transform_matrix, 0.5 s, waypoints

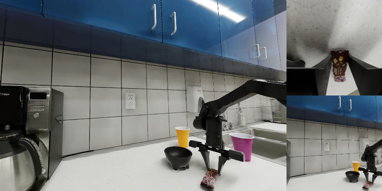R 376 -7 19, -8 24 -97, -93 -37 -1, 29. Camera 51 407 286, 93 -35 8, -35 -94 -2
matrix: 0.364 -0.928 -0.085 0.376 -0.895 -0.373 0.243 -0.007 -0.257 -0.013 -0.966 0.019; gripper: 0.029

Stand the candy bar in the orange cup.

matrix: 0.370 -0.926 -0.074 0.375 -0.902 -0.377 0.211 -0.007 -0.223 -0.011 -0.975 0.036; gripper: 0.024
